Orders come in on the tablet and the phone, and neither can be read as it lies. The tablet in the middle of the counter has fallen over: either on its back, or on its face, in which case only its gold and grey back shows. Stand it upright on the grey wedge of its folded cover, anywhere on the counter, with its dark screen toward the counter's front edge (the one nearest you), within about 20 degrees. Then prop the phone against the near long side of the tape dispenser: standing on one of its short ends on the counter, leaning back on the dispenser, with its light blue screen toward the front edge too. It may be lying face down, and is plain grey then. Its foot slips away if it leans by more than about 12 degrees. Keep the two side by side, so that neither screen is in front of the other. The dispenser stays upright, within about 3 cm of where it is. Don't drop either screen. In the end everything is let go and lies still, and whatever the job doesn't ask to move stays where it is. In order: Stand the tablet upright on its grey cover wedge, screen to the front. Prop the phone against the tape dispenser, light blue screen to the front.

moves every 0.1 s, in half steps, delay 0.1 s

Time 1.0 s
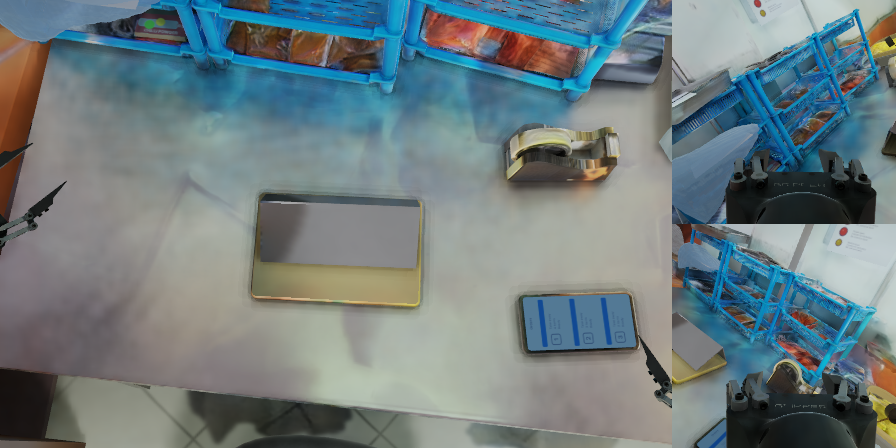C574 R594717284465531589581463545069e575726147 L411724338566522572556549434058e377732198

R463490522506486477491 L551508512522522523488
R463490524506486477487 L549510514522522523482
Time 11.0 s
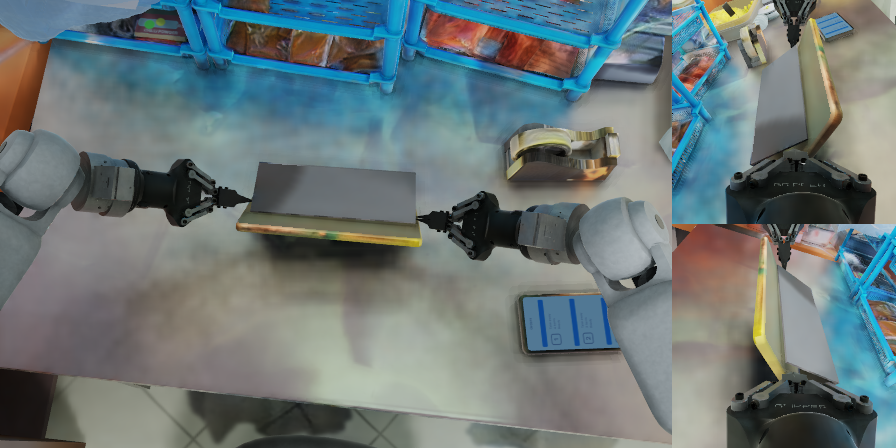C574 R528761328428563530518476595000e614714222 L471760336578561509490526404000e367713251

R476486524468512513500 L521490519465486496500
R475488522468512513500 L521494519465486496500
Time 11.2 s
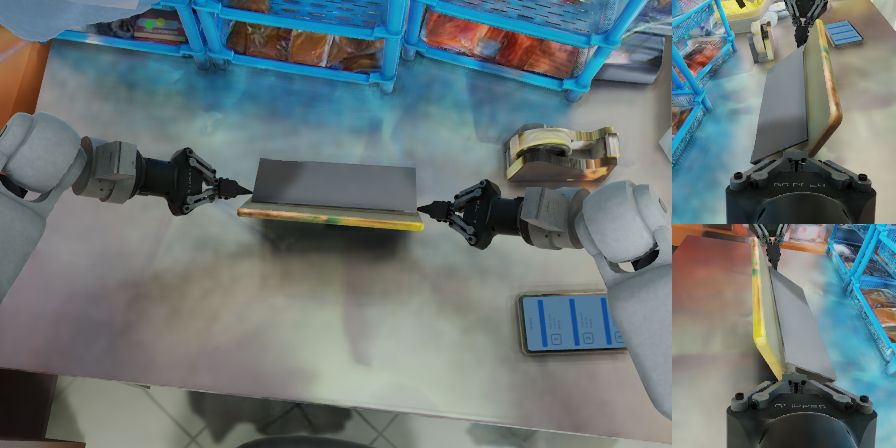C574 R529760331428564527525488596000e612715227 L471759339578562506496514401000e369714255

R475492520468512513500 L521496517465488496500
R475494520468512513500 L521498517465488497500
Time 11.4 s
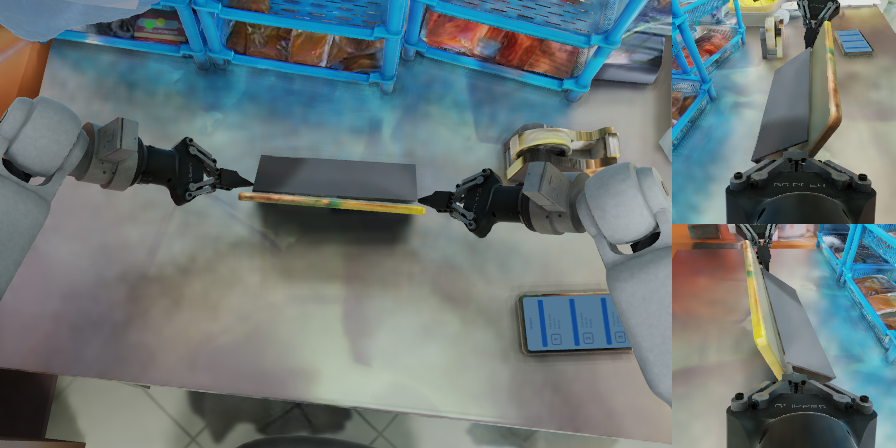C574 R529760334427564524531500595000e610715231 L471759342578562503503502400000e372715259

R477496520465510512500 L521500517463486498500
R477498518465510512500 L521502515463486498500e523482545
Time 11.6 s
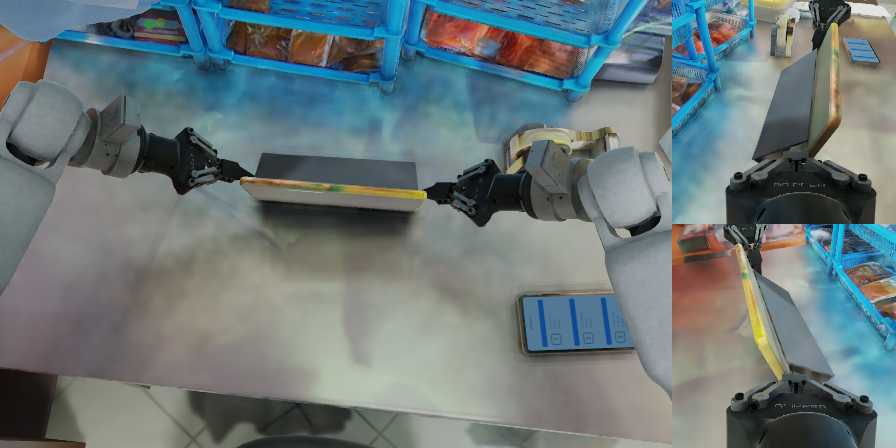C574 R529760337427565521537512592000e608715235 L471759345578563501509490401000e375715263

R477500518465512512500 L521504515463488498500e521476545
R475500518465512512500 L517504516464488500500
